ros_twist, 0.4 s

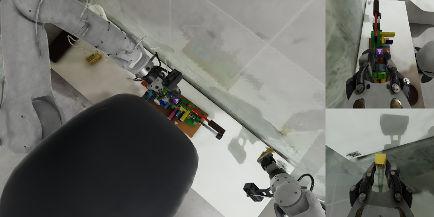R 385 -352 105, 40 22 -89, 6 96 27, 27. L 331 56 142, 2 -86 -51, -100 -4 3, 23. Camera 156 -38 994, 14 12 -98, 65 -76 0

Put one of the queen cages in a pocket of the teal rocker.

right_twist: {linear: {x: -0.044, y: 0.210, z: 0.151}, angular: {x: 0.74, y: 0.32, z: 0.01}}
right_gripper: {position: 0.000}
left_twist: {linear: {x: -0.001, y: 0.018, z: 0.011}, angular: {x: 0.00, y: 0.00, z: 0.00}}
left_gripper: {position: 0.022}
